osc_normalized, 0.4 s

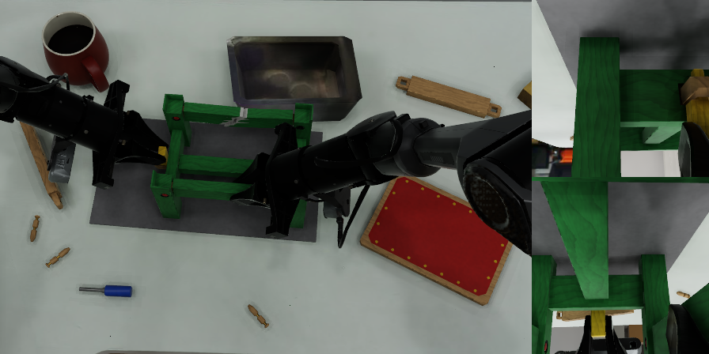R 335 60 89, 4 70 -72, -100 6 0, 14. L 397 180 72, -2 -71 -70, 100 -5 2, 13. Camera -23 23 955, 40 1 -92, 2 -100 0

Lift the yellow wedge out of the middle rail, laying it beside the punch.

[0.010, -0.007, 0.002, 0.000, 0.000, 0.000, 1.00, -0.003, 0.003, 0.068, -0.002, -0.005, 0.001, 1.00]
